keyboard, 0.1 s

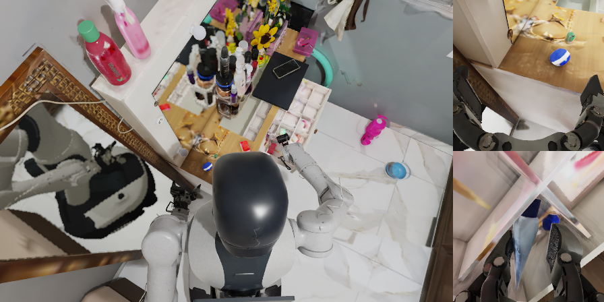R 376 1384 409, 22 95 22, 92 -28 29, 42. L -211 1225 217, 12 25 96, 99 0 -12, 121. Camera 1449, -1 95 30, 100 1 0

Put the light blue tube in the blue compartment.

R> a1 z15
